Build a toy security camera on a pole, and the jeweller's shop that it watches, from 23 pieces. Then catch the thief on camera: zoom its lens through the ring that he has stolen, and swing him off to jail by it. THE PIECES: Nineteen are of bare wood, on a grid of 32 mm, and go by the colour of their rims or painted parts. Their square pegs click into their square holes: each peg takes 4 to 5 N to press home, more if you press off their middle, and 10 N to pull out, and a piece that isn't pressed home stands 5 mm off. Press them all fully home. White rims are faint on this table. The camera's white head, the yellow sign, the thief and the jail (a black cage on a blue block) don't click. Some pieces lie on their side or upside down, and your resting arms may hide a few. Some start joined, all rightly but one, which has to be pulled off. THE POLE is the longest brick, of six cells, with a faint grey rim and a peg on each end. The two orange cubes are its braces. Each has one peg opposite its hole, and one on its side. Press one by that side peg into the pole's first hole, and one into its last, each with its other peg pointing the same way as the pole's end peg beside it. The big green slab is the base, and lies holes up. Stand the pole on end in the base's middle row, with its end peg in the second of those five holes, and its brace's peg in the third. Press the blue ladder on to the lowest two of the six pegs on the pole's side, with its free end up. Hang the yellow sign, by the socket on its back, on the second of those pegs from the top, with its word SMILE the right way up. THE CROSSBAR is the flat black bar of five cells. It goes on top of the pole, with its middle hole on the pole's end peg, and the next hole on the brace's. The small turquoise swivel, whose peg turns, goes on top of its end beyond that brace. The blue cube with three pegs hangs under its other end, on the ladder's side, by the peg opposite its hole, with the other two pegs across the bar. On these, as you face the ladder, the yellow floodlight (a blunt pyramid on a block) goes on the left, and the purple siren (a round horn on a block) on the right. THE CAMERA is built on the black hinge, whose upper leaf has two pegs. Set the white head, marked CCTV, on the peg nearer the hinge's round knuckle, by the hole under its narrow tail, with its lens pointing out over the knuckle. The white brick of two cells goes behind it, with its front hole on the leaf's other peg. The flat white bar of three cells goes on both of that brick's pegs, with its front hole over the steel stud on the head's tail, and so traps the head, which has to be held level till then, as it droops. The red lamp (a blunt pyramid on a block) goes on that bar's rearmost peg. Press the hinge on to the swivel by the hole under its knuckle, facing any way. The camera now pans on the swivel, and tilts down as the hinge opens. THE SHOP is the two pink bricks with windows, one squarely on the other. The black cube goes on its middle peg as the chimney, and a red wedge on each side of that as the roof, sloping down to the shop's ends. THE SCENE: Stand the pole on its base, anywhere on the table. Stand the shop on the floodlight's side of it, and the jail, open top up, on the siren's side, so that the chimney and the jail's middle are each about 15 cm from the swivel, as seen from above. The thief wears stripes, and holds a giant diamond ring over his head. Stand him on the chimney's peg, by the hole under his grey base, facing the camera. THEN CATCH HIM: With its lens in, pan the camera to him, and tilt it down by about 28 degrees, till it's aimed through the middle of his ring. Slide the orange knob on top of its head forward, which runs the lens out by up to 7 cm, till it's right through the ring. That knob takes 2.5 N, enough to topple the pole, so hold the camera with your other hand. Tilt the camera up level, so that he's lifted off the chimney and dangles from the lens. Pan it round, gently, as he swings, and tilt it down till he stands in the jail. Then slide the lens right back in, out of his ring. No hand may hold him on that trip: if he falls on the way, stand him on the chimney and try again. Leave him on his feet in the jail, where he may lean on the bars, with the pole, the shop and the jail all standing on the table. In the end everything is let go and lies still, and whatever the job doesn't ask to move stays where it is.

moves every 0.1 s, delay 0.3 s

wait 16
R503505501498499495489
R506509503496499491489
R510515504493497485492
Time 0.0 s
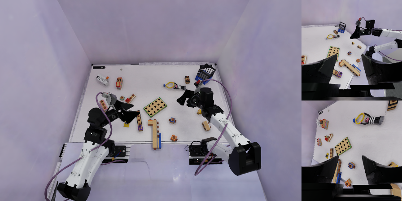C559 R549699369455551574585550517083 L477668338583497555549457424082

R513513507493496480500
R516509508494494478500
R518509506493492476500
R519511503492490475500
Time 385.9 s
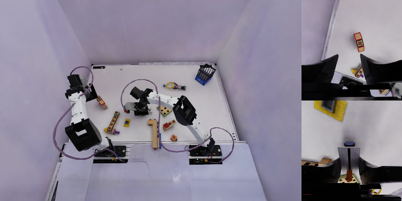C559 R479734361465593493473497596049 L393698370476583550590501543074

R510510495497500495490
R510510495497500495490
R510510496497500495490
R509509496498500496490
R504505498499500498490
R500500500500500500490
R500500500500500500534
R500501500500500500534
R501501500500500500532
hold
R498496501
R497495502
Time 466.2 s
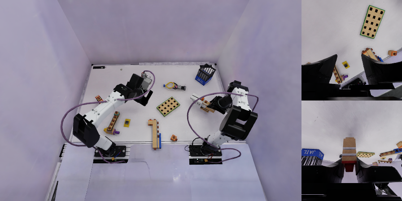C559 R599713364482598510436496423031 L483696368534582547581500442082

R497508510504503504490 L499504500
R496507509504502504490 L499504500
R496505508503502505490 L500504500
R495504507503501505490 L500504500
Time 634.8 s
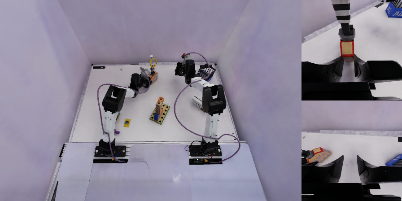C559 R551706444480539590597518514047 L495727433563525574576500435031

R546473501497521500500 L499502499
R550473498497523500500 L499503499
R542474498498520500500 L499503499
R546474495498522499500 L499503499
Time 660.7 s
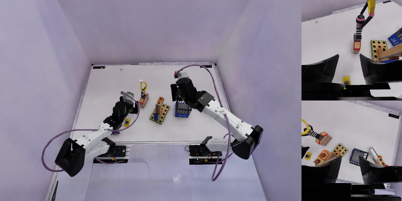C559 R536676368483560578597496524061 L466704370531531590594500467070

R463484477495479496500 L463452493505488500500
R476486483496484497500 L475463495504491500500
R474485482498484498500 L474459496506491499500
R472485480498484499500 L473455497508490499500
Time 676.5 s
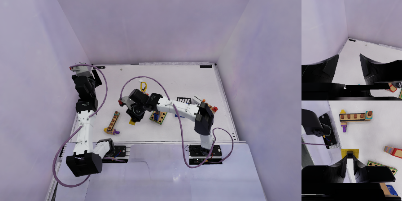C559 R470701333435576496525526593022 L407654383465511593594500535070

R517447499490507530490 L550509498503518501500
R514452499491505527490 L547513498502518501500
R516456496492504526490 L546514497502518501500
R520459494492503525490 L546515496502518501500
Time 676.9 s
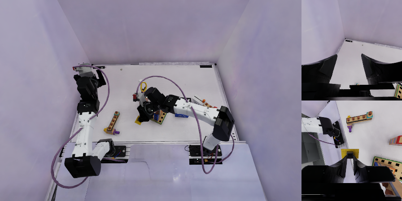C559 R480692331421561495527543586022 L415653383473508596596500527081

R524460492493502525490 L547515494502518501500
R523459494493502526490 L548513491503519500500
R522462496494502526490 L547513489504519500500
R521466497494502525490 L545513488503518500500
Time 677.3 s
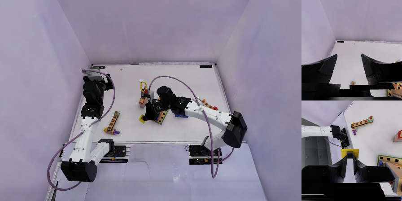C559 R487685330412547495526556579022 L429655381491506599600500509081

R519469500495502523490 L545514486503518500500
R517470503496502522490 L545514484503519501500
R515471504497502521490 L543515484503518501500
R515473504498502520490 L542516481503518501500
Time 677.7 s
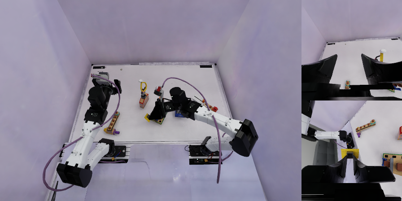C559 R494680330405531497520568571022 L443657377510503599600500490081

R517475503498501519490 L542515479503519500500
R517475502499501518490 L540515479503518500500
R518475501500501517490 L539515477503518500500
R518477498501500517490 L539516475504519500500
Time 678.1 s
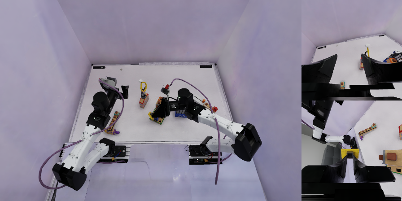C559 R499678332402518501515576563022 L456659371528500596596501472081

R518478496502500515490 L536517475503518500500
R519480495502499514490 L534517472503518500500
R519481494503499513490 L534515470503519499500
R518483494504499512490 L532516471503518499500
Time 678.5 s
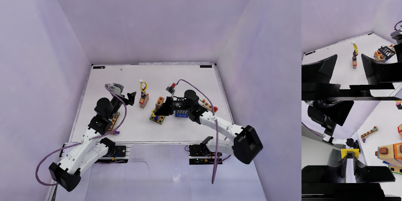C559 R503676334400508504508581558022 L468661364545497589589502455081

R518485493504499511490 L531517469503519500500
R517486492504499510490 L531518467503519500500
R516487491504500509490 L527517470503517500500
R516488491504500509490 L526518467503518500500
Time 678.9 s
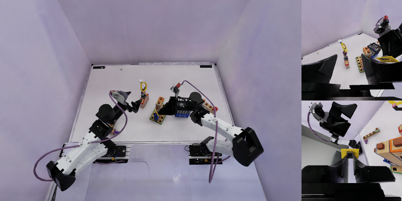C559 R507674335400500505503584554022 L477663354561493579579502439081

R516489491505500508490 L525519466503518500500
R513490492505500507490 L519517473502514500500
R512491493505500506490 L518516472502514499500
R510491492505499506490 L516516474502513499500
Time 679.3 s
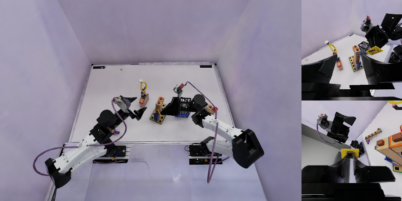C559 R511673334400495505499585552022 L485665344574489567567504426081

R510493493505500505490 L513516479502511500500
R508493494505500505490 L513516478502511500500
R507494495505500504490 L511514482501510500500
R506494495506500504490 L510515481501509500500
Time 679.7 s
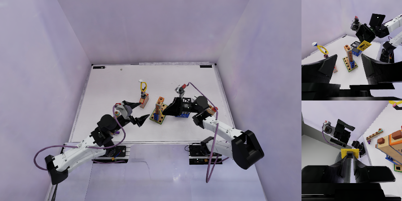C559 R513672333400492505496585552022 L490668335582487555556505417081

R506495496506501503490 L509515482501509500500
R506496496505501503490 L508515485501507501500
R505496496505501503490 L506514488501506501500
R505496496505501503490 L506514490500506501500
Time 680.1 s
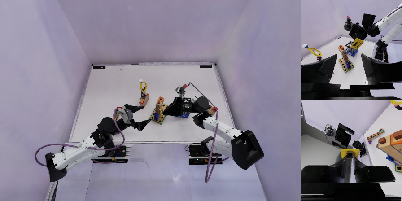C559 R513672333401491504494585552022 L493669330586485548549505413081

R506497496505501503490 L505514490500506501500
R506497496505501503490 L506515489500506501500
R505497496505501503490 L506515489500505501500
R505496496505501502490 L505514492500504501500
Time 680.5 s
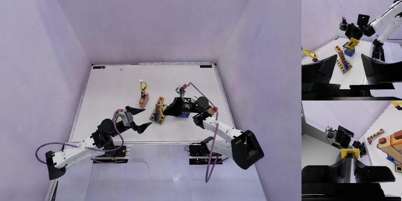C559 R513672333401491504494585552022 L494669327589484543544506410081

R505496497505501502490 L503513496
R505496496504501502490 L502513500
R505496496504501502490 L502513500
R505496497504501502490 L502513500
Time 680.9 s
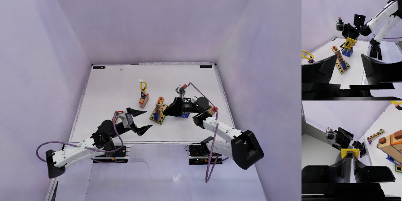C559 R513672333401491504494585552022 L495670324591483538540507408081

R505497497504501502490 L502513499
R505497497504501502490 L502513500
R505497497504501502490 L502513500
R505497497504501502490 L502513500
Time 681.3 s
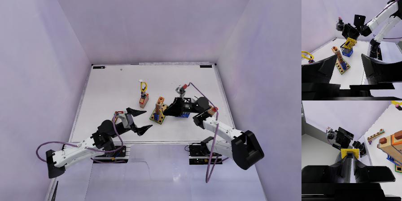C559 R513672333401490504494585553022 L495670324591483538540507408081

R505497497504501502490 L502513500
R505497497504501502490 L502513500
R505498497504501502490 L502513500
R503498498503500502490 L501512499
R501498499 L501507499
L501502499
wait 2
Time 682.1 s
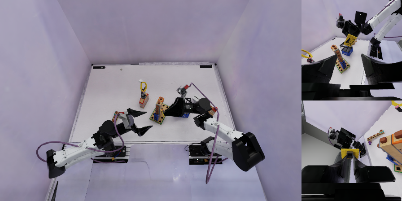C559 R514671332401489504493583555022 L495673324591484538540507408081

hold
R500502501
R500502501
hold
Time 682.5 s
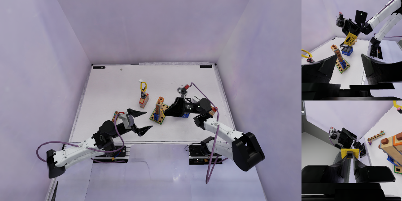C559 R514670332401488504492582556022 L495673324591484538540507408081

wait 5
L502501501495501498500
L505501501491502497500
L508500502485503494500
L510499503480504492500
L509496504477503490500
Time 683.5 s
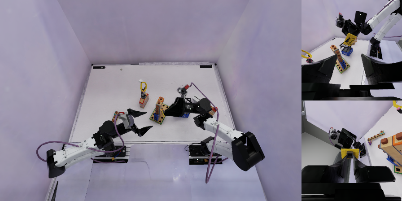C559 R514671332401488504492582556022 L496673323591484537539506408081

L509493505475503488500
L508490504474503486500
L508487505474503485500
L508486506474503485500
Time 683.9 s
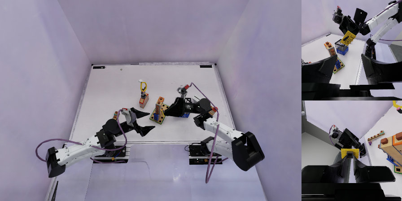C559 R514671332401488504492582556022 L499675324592487536536492407081

L508485506474504485500
L508484506475504486500
L507483506476504486500
L506480505478503486500
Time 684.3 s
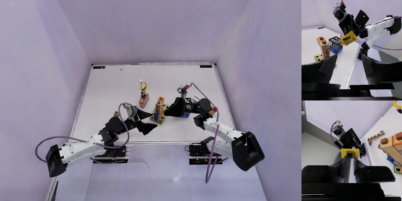C559 R514671332401488504492582556022 L502676325592488537531467411081

L505478506479503485500
L504477506481502486500
L503475507484502486500
L503476507486502488500
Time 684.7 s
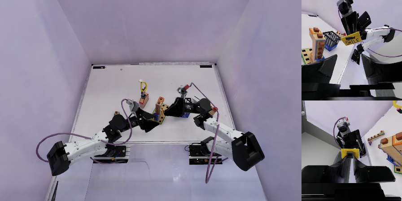C559 R514671332401488504492582556022 L506679326593491536525441423081

L502477507487502489500
L502477507489501490500
L501476507491501490500
L501476506493500491500
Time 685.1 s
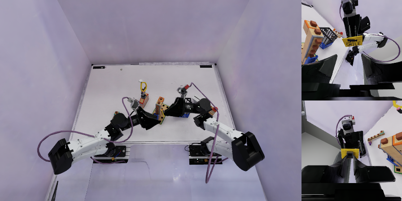C559 R514671332401488504492582556022 L507678327593491536518427434081

L501476507495500491500
L500476506497499492500
L500477506499499493500
L499478506500499494500
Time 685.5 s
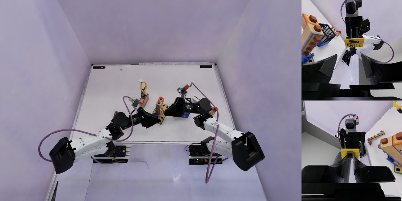C559 R514671332401488504492583556022 L508678328593491536514420442081

L499478506501498495500
L499479506501498495500
L499480507501498496500
L499480507501498496500
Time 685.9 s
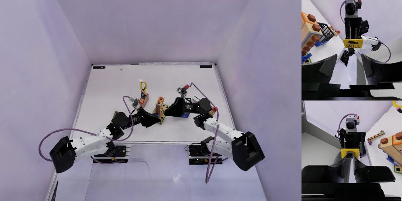C559 R514671332401488504492583556022 L508678328593490535512418445081

L499480507502498496500
L499480507502498496500
L499480507501498496500
L499480507501498496500
L499480507502498496500
L499480507502498496500
L499481507501498496500
L499481507501498496500
L499480507501498496500
L499481507501498496500
L499480507501498496500
L499481507501498496500
L499480507502498496500
L499481507501498496500
L499481507501498496500
L499481507501498496500
L499481507501498496500
L499481506501498496500
L499483505501498496500
L499490503
L498494502
L498495502
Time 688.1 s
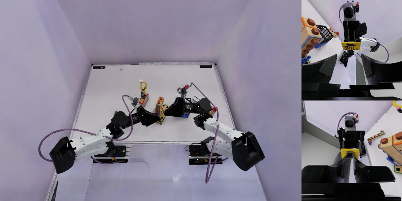C559 R514671332401488504492583556022 L508675329592487536511418444081

L503493505
L507491507
L510490509
L507490507
L506490505500499497500
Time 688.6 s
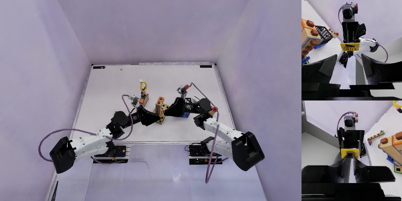C559 R514671332401488504492583556022 L509674329592487536510417444081

L506489504500499497500
L508489505500499497500
L506490504500499497500
L505490504500498497500
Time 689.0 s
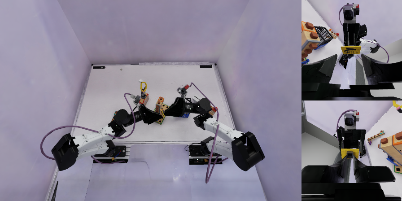C559 R514671332401488504492583556022 L511674331592488536511417445081

L505490504500498497500
L505490503501499497500
L504491502
L502492500
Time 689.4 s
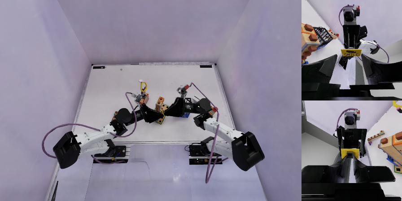C559 R514671332401488504492583556022 L512673332592488537510417446081

L501492500
L501492500
L501493500
L501493500
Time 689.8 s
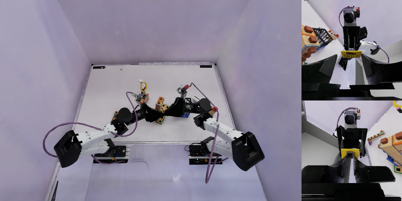C559 R514671332401488504492583556022 L513673333592487537510417446081

L502493499
L502493499
L501493500
L501493500
L501493500
L502493500
L502493499
L501494500
L501496500
L501496500
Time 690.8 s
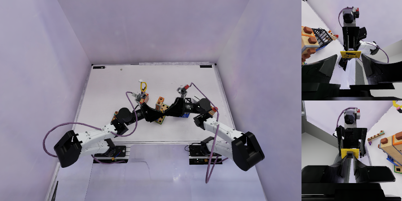C559 R514671332401488504492583556022 L513672333592487537510417445081

L501496499
L501496500
L501496500
L501496499
L501496500
L501497500
L501496500
L501496500
L501496499500499499460
L501497500500499499460
L501497500500499499460
L500500501500499500460
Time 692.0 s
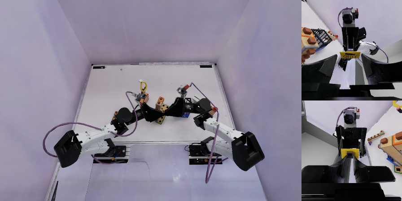C559 R514671332401488504492583556022 L513672333592486537509417445076

L500499501500499500460
L501500501499499500460
L501500501
hold
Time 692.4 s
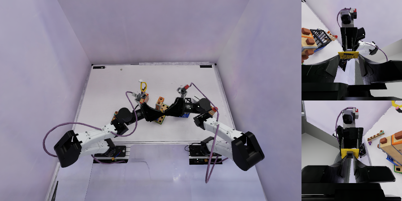C559 R514671332401488504493583555022 L513671333592485536508417445061

hold
hold
R500499499501500500515
R500499499501500500515
R500499499501500500514
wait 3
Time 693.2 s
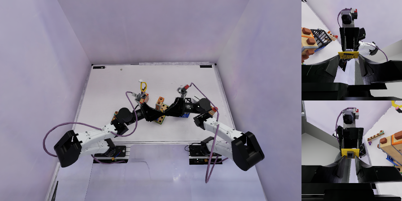C559 R514671332401488504493583555034 L513671333592485537509417446061

hold
R505500499
R509500498502499500500
R514500496503497501500
R516502494503496501500
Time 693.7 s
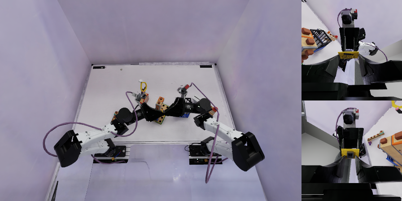C559 R515671332401488504493583556035 L514671333592485537509416446061

R516503493502497501500 L499502499
R515503493501497500500 L499502499
R515502494 L497501496503497503490
R516501494501497500500 L494500494506493504490
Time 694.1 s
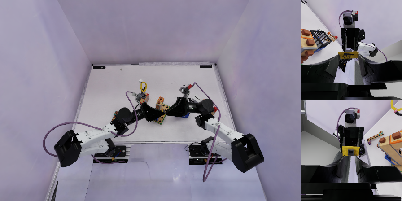C559 R518670332401487504492581558035 L514670333591485538509417446061

R518504495501498500500 L488500491510488507490
R520506495500499499500 L482500491514484509490
R519507504500504499500 L475507495515481513490
R517507511501508498500 L471518499515478517490
